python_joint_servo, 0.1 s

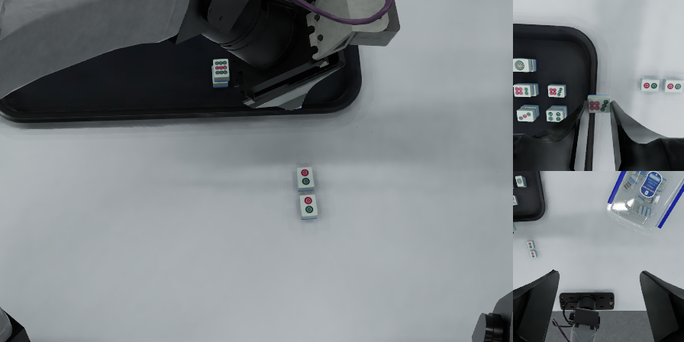R joints -11 85 111 -88 -5 -10, 271 -275 314, 49 0 -87, -1 -100 0, 87. L joints -37 98 67 -29 24 41, 283 -45 81, 11 -59 -80, -99 -10 -6, 22. Camera -114 -1 717, 43 -1 -90, 0 -100 1
right.servo_j([-0.200, 1.476, 1.941, -1.533, -0.091, -0.166])
right.gripper.move(0.087)
left.servo_j([-0.649, 1.718, 1.166, -0.510, 0.416, 0.724])
left.gripper.move(0.022)

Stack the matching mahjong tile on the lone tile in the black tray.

left.servo_j([-0.588, 1.826, 1.318, -0.658, 0.459, 0.807])
left.gripper.move(0.012)
